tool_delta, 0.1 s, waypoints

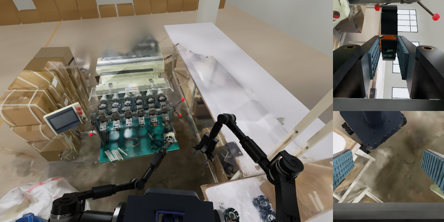R 237 1044 513, -28 91 -31, -74 0 68, 84. L 21 1105 664, 51 2 86, 0 -100 2, 21. Camera 1297, 1 73 68, 100 -1 0

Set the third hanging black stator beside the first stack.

R500500500500500500501 L422504479500483501479
